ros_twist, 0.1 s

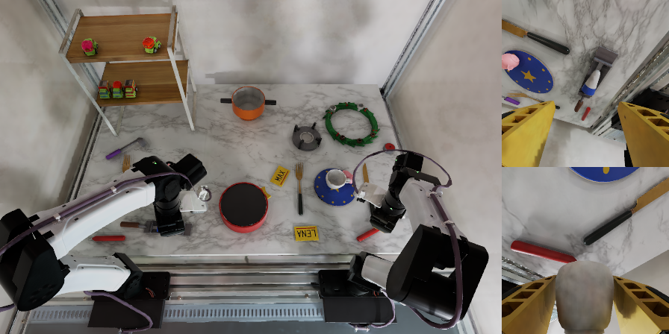R 180 -417 69, 5 -23 -97, 80 -58 18, 61. L 171 206 112, 9 20 -98, -95 -26 -14, 76. Camera -109 -6 850, 50 -1 -86, -1 -100 1

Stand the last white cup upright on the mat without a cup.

right_twist: {linear: {x: 0.017, y: 0.256, z: 0.123}, angular: {x: 0.42, y: -0.99, z: 0.69}}
right_gripper: {position: 0.055}
left_twist: {linear: {x: 0.020, y: -0.078, z: 0.090}, angular: {x: -1.11, y: -0.16, z: 0.91}}
left_gripper: {position: 0.077}
